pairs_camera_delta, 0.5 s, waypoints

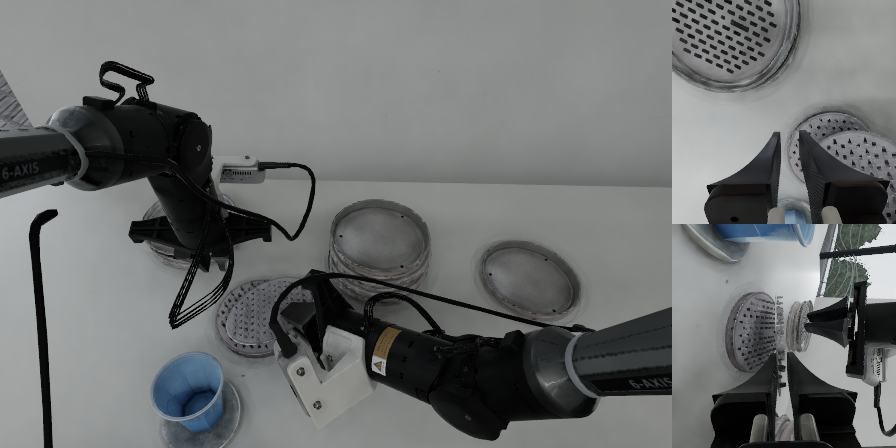R -48 110 479, -75 -11 66, -30 -82 -49, 10. L -164 50 533, -5 57 82, 100 -2 7, 16. Camera 496, 3 -70 -71

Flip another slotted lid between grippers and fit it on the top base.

R: position x=+13 y=-23 z=-27 rotation rx=-1.3 ry=+1.1 rz=-0.8 grip=-10 | L: position x=-54 y=-37 z=+20 rotation rx=+1.4 ry=-0.4 rz=-1.4 grip=+1
